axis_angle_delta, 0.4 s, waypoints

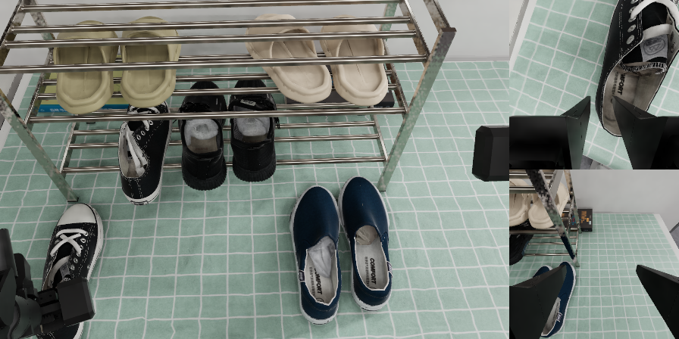R 349 -301 316, 75 -2 -66, -1 -100 1, 86. L 214 393 79, 28 23 -93, 34 -93 -12, 27. Camera 8 58 746, 58 -2 -81, -3 -100 0

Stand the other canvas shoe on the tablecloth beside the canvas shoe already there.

right position: 0.0 0.0 0.0
left position: 1.6 -1.9 5.2; rotation: 0.35 0.15 0.92 0.4; gripper: 2.6
